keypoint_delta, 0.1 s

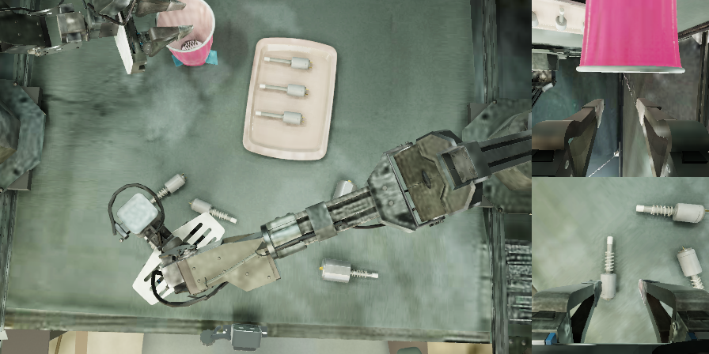R -149 880 41, -29 94 16, 68 8 72, 40. L -129 775 402, 91 31 29, -30 0 95, 34. Camera 930, 0 98 19, 100 0 0

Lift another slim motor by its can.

R495497490494498499501500504 L500500500499500504501500496
